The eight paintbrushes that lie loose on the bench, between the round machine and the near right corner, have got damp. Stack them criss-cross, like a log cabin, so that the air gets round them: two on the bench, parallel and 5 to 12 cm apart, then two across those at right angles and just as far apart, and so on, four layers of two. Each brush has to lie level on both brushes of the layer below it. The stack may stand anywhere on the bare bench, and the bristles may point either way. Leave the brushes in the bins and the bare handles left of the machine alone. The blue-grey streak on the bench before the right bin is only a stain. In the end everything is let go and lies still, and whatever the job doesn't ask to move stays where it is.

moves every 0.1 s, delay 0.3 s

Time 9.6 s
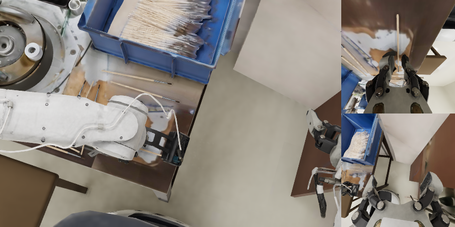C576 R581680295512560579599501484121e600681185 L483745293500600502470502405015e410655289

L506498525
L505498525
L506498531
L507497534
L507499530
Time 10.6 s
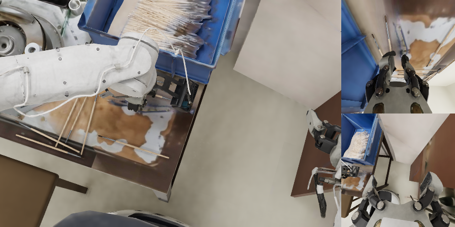C576 R581680295512560579599501484121e600681185 L488744322500600503469503405015e419652292

L501508505
L501507504
L500506502
L500506501
L500506500
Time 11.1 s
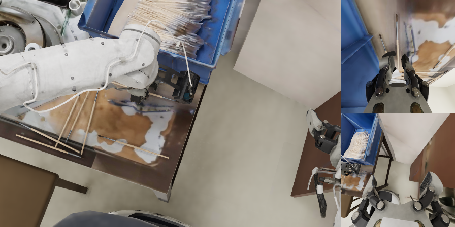C576 R581680295512560579599501484121e600681185 L489747325500600503470503405015e422653292

L500506500
L499505500
L499503500
hold
hold
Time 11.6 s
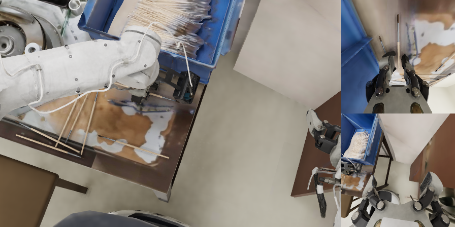C576 R581680295512560579599501484121e600681185 L489749326500600503470503405015e423654292

hold
L500500500500499500484
L500500500500499500484
L500500500500500500493
hold
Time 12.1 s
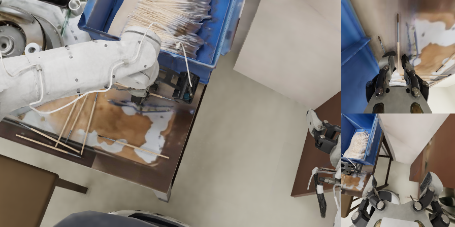C576 R581680295512560579599501484121e600681185 L489750326500600503470503405007e423654292

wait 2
L500495500
L500491500
L500483494
L500478489
L501485492
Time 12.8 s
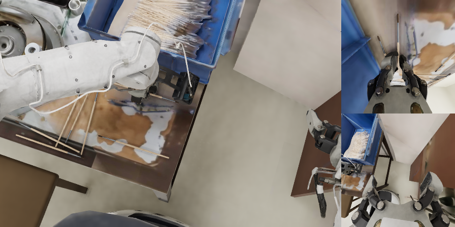C576 R581680295512560579599501484121e600681185 L488749325500600503470503405003e422653292

L501494498
hold
hold
hold
hold
